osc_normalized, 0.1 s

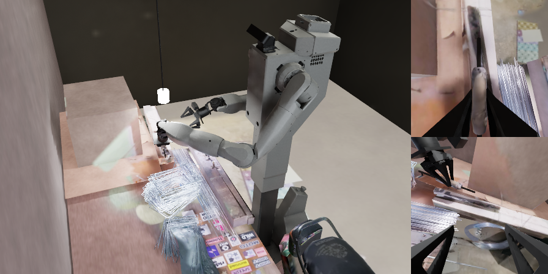R 443 -249 140, 93 0 -37, 11 -96 27, 89. L 615 -129 101, -8 -52 -85, -99 13 1, 22. Camera 976 1558 1318, -28 -78 -56, -94 34 0

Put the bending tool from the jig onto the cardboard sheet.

[0.000, 0.000, 0.000, 0.000, 0.000, 0.000, -0.98, 0.014, -0.006, -0.044, 0.000, 0.000, 0.000, 1.00]
